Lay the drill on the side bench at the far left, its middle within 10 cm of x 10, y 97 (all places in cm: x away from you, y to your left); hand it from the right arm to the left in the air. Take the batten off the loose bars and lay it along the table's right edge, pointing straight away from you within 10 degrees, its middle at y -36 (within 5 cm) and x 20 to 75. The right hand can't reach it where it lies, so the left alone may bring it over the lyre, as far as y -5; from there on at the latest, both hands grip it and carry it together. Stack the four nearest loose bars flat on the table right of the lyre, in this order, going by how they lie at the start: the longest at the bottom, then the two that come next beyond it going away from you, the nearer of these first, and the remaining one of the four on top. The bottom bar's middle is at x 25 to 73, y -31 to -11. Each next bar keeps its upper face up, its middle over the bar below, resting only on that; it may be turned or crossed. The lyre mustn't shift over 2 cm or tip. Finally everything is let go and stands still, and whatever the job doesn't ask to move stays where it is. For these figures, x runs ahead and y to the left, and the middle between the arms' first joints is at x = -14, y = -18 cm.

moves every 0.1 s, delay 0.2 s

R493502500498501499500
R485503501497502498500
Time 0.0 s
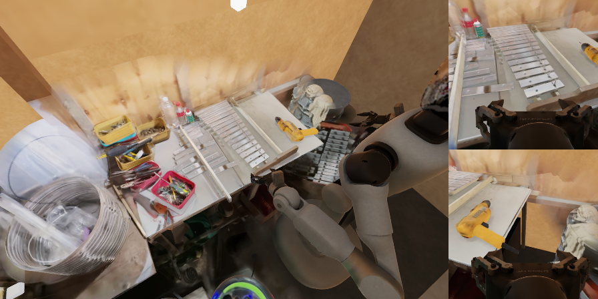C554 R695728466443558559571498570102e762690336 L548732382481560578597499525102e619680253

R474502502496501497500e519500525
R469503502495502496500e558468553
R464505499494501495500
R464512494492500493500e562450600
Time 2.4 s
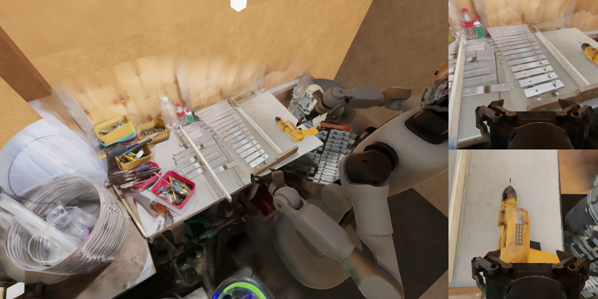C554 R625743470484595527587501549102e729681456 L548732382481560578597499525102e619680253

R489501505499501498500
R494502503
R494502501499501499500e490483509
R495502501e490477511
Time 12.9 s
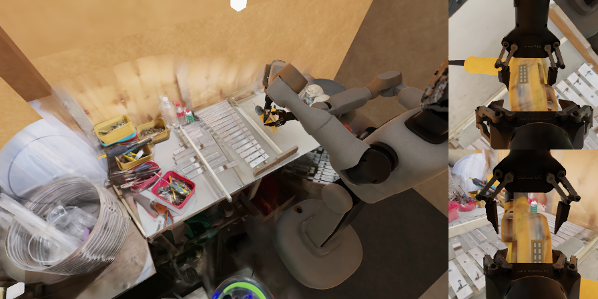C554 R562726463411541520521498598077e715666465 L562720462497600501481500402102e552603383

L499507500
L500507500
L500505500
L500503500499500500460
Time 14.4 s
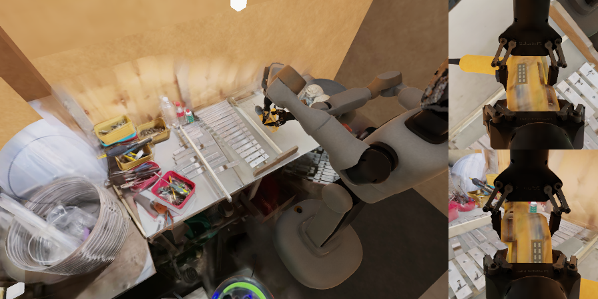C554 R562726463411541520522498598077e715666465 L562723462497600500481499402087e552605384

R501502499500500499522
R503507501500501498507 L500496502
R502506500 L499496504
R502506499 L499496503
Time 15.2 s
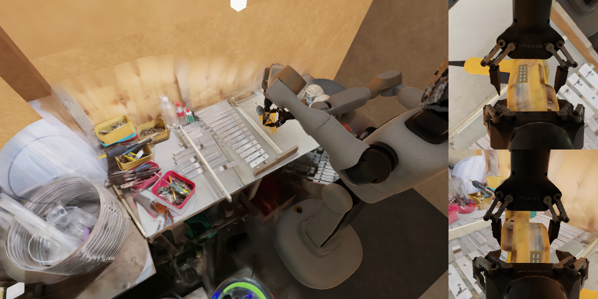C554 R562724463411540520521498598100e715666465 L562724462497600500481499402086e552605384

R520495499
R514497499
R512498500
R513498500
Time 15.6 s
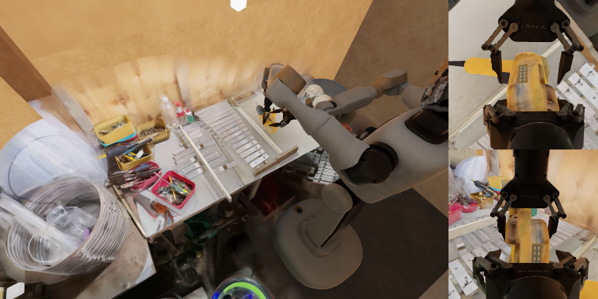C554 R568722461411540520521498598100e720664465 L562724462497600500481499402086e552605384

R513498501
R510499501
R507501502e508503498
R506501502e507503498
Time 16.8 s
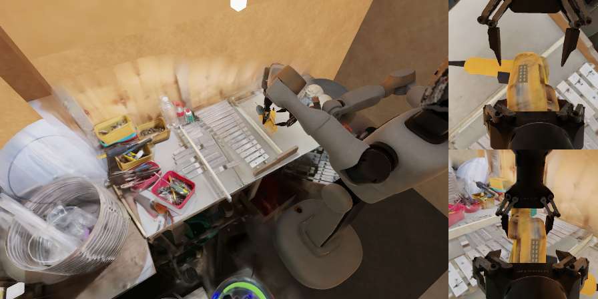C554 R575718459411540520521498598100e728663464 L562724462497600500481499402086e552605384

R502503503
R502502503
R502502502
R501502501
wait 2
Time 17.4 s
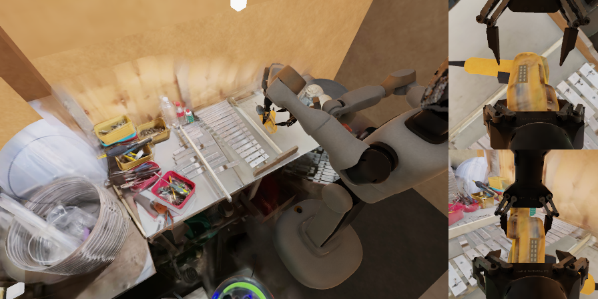C554 R575718460411540521522498598100e728663464 L562724462497600500481499402086e552605384

hold
R503499500 L491494495501496498490
R507498499 L483487490502493496490
R510496498 L474484485502490495490
R510495498499501500500 L474485482502488495490
R507496498 L480491485502491496490
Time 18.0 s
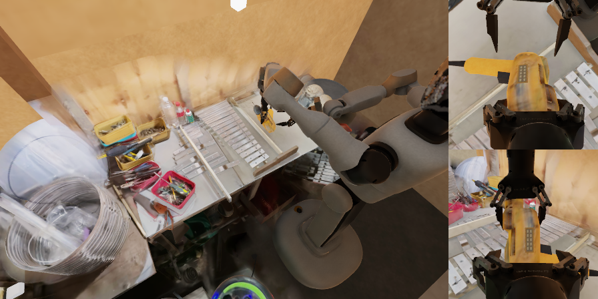C554 R577718460411541521522498598100e730662464 L557720460501600502488502401086e548604379

R508496498499502499496 L480493484502491496490
R511496500499504499500 L480495481502488494490
R507495499500503500500 L483497485501491496490
R507497499499504499493 L483500484500491497490
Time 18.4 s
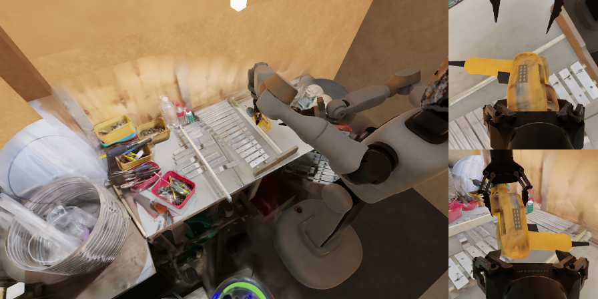C554 R581718460412542523525499597099e733662463 L547715454507600506503505400086e541603368

R511499500498506497494 L483501481501489495490
R513499500498507497490 L474502476501486495490
R512498499498508498493e504508496 L475503476501486495490
R512499499498508498490e503510496 L479502477502486495490
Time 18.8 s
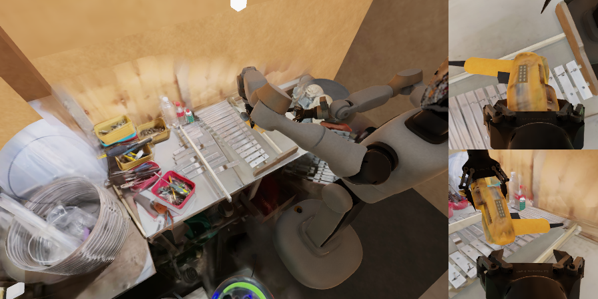C554 R585717461416545530533499595091e735662463 L538715446511599508519506402086e536605358

R512499498498507498493 L477502477502486495490
R512498499498507498490 L477502477501486495490
R512498499498507497493 L478502478501487495490
R512498499498507497490 L477501478503487495490
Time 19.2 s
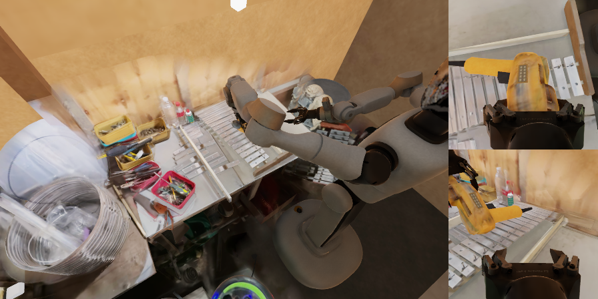C554 R591717462422549538544499590080e736664462 L527716437516598513539506408086e531608345

R511498499498507498493 L476501477503486495490
R511499498498507498490 L479502476504487496490
R511499498498508498493 L481501477506488496490
R511498498498507498491 L482502476507488497490e497523452
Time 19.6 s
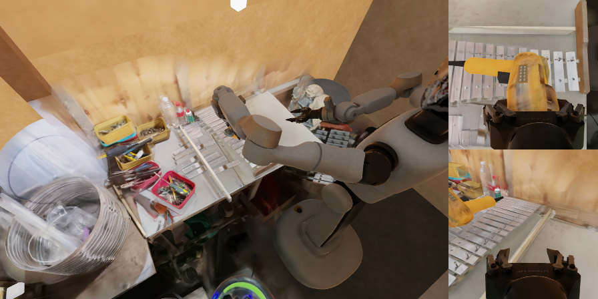C554 R596717463429553546554499584069e735665461 L517716427519596520557506418086e528612331

R510498498498506498494e498509498 L483502475507488497490
R508498500498505498493e498509498 L486501476508489497490
R506499498498505499500 L485499478509490497490
R503499499 L484501477508489497490
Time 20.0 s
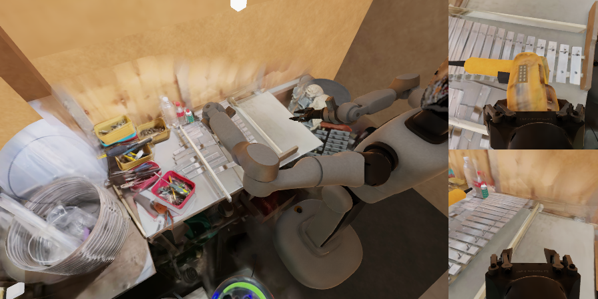C554 R601717464436557552562499578059e734667461 L507717415518593532571510431086e528622312

R500500496 L484501477508489497490
R499500498 L485500478508489497490
L485499478508489497490
L484497479509489497490
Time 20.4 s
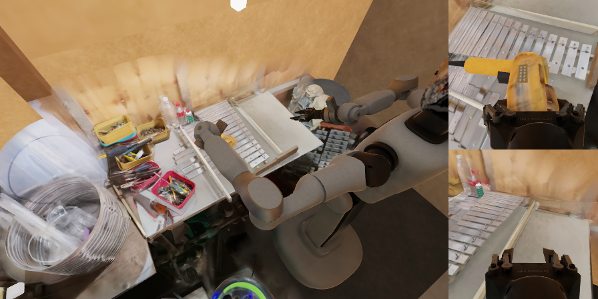C554 R603717464438557554565499576056e733669461 L498719404514589544583514445086e532636295

L484495480510489498490
L483495479509489498490
L482495480509489498490
L481495479509489498490
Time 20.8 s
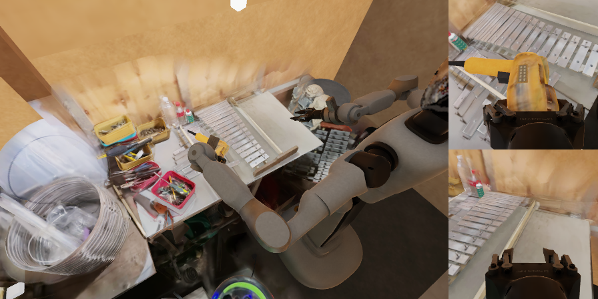C554 R602717463438557554565499576056e733669461 L490720393509583555591515462086e540655282

L481497477508489498490
L482498476507489498490e518514486
L482497477507489499490e517511486
L482498476506489500490
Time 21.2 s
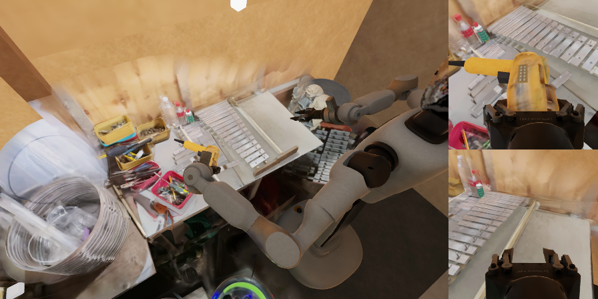C554 R602717463438557554565499576056e733669461 L482720382502576565597515480086e548666275

L484498475506489500490
L485499475504489501490
L485500474503488502490
L486499475503489503490
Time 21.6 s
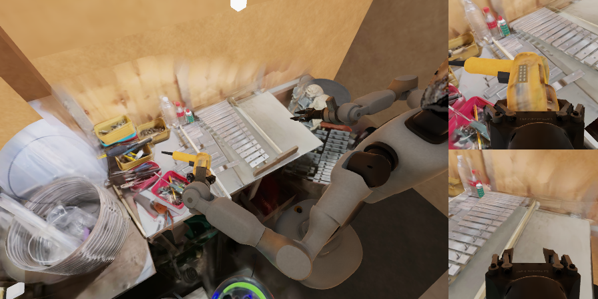C554 R602717463438557554565499576056e733669461 L474722370491572569599514499086e556672270

L487498476503490503490
L486498477503489502490
L486498476502489502490
L486498476502489503490e516502491
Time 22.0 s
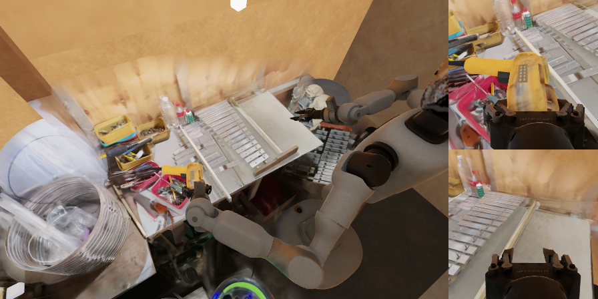C554 R602717463438557554565499576056e733669461 L467725357477569568597515517086e565678266

L486497476503489503490e515502491
L487497476503489503490
L486497477502490503490
L485496477502490503490
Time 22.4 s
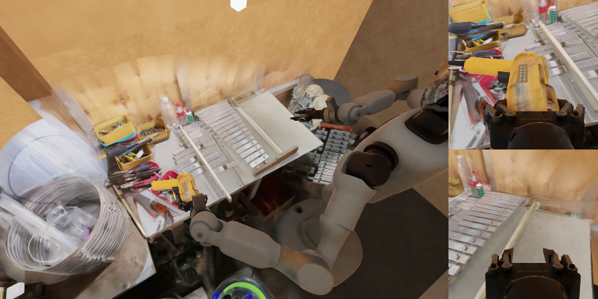C554 R602717463438557554565499576056e733669461 L461727344464567564592515536086e572681264

L484495477503489503490
L483497474503488503490
L483497475502489503490e508502497
L482496476502489503490e506500497
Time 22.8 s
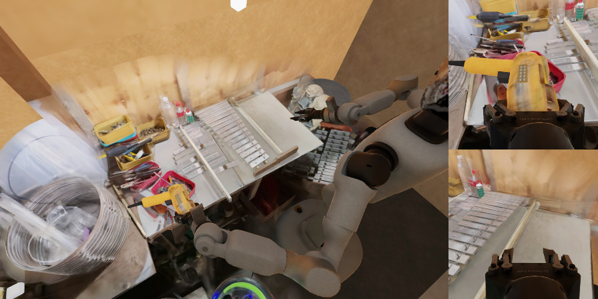C554 R602717463438557554565499576056e733669461 L455730332452565559584515552086e577684263

L483495475502489503490
L483497474502489503490
L482496475503489503490
L482494476503489503490
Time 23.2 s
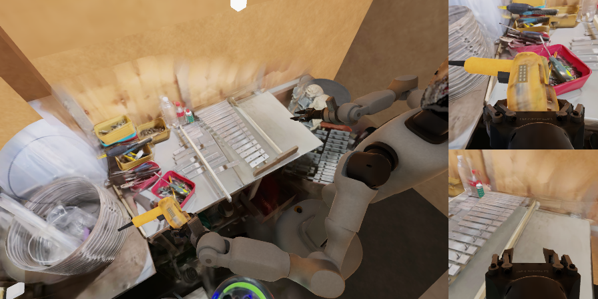C554 R602717463438557554565499576056e733669461 L448733318441564550573515567086e581687263

L482494476502489504490e502500499
L480495477502489504490e499499499
L480497479501490503490
L477500483501491503490
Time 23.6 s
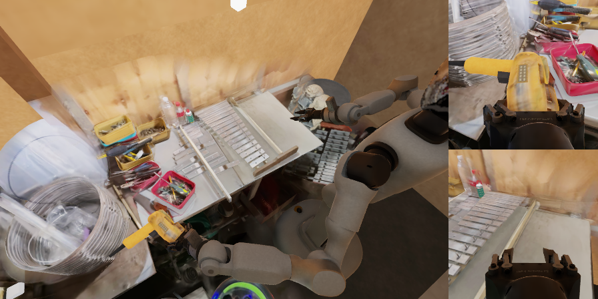C554 R602717463438557554565499576056e733669461 L442735306432561540559513580086e583690264

L474501487501492503490
L470503491500492504490
L467503493500492504490
L467503495500493504490e478496509
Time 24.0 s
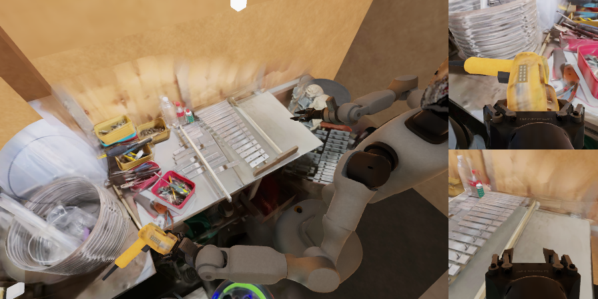C554 R602717463438557554565499576056e733669461 L434740296426561530546512588086e580692268

L466503494499493504490e477494509
Re500495502 L466503493499493504490
Re500495502 L466504493500492504490
L465503492499492504490
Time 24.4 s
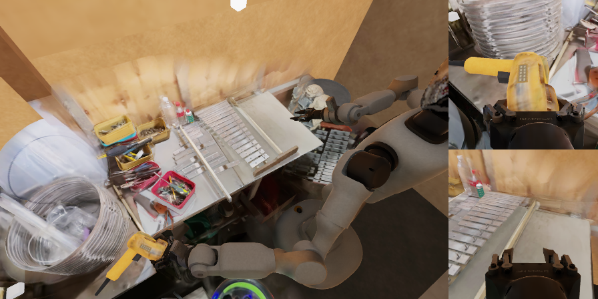C554 R602717463438558554565500576056e733669461 L423747290422560520534513593086e572693273

L465502492499492504490
L467502494499494504490
L472501495499496504490
L480496497499498504490
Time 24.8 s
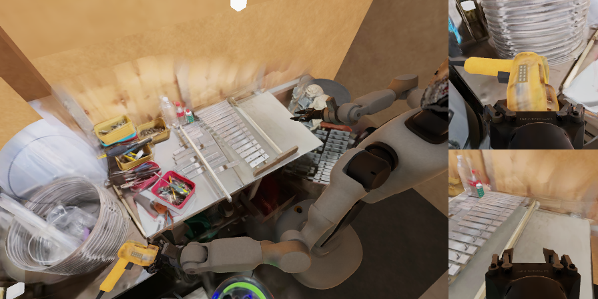C554 R602717463438558554565499576056e733668461 L412755286420559510521512597086e563694282

L484495498499499504490
L484494500498500504490
L484492501498501504490
L486487502499501504490
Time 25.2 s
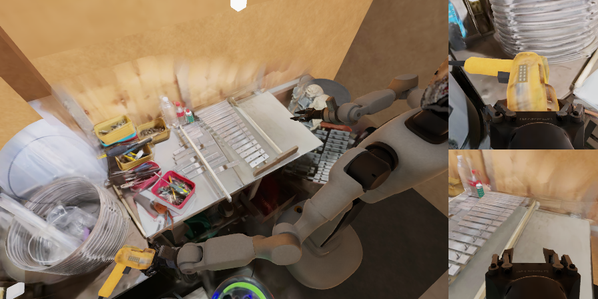C554 R602717463438557554565499576056e733668461 L408762283419559506516512598086e557693287

L489488502499501503490
L490491502498502503490
L491493502498502503490
L493495502
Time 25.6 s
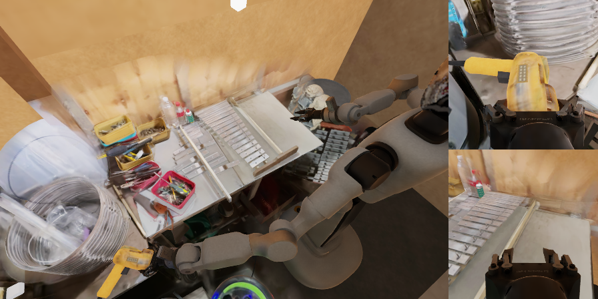C554 R602717463438557554565499576056e733668461 L406763283418558505515512598086e554692290

L494495501
L496496501
L497498501
L497499501
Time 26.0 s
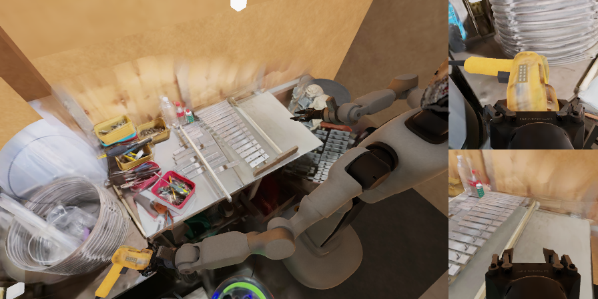C554 R602717463438557554565499576056e733668461 L404763283418556506515512598086e552691292

L498499500499501500516
L499499500499501500516
L500499500498501500515
L502501500498501499506
